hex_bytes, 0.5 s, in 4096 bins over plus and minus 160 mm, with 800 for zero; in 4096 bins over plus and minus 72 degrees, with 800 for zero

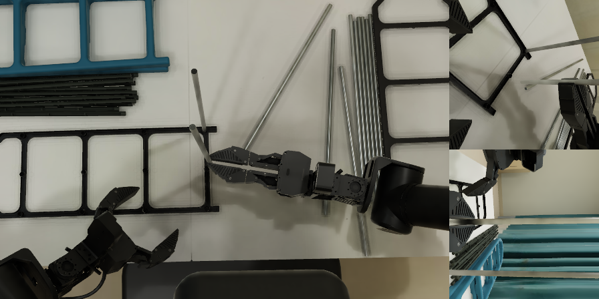R -18 1005 145, -98 4 17, 17 0 99, 8. L -126 1089 66, 55 64 53, 69 1 -72, 108. Camera 1156, 0 99 17, 100 0 0

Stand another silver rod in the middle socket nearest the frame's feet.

72D8058428008277FCFFF800800800800800800004
